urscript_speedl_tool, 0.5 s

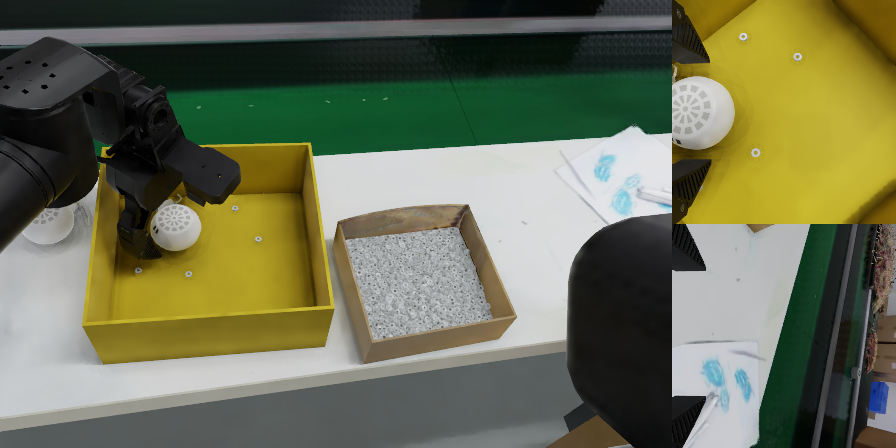R 549 580 452, -46 57 68, 83 0 56, 108. L -138 684 453, 8 99 12, -51 14 -85, 87. Camera 712, 10 82 57, 99 -12 0

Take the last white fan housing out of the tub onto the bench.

speedl(in_tool([0.000, 0.000, 0.000, 0.00, 0.00, 0.00]), a=5) # right
rq_move(0) # right
speedl(in_tool([-0.002, 0.003, 0.014, -0.01, -0.01, 0.00]), a=5) # left
rq_move(137) # left
